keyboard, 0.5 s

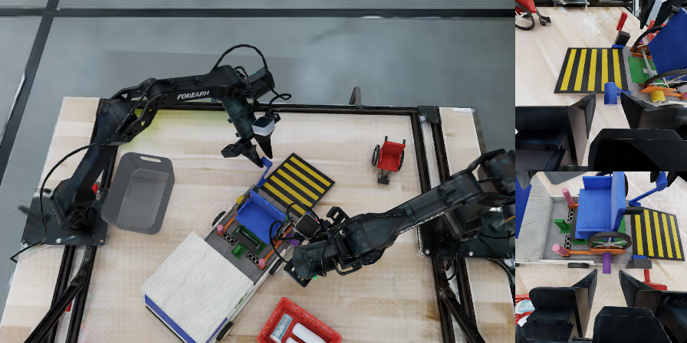R 97 918 247, -39 87 32, 64 0 77, 34. L 9 931 470, 44 68 -58, -61 -25 -75, 35. Camera 1013, -1 91 42, 100 1 0

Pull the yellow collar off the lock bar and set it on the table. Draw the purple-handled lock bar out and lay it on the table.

L> a59 r32 s40 i16 j7
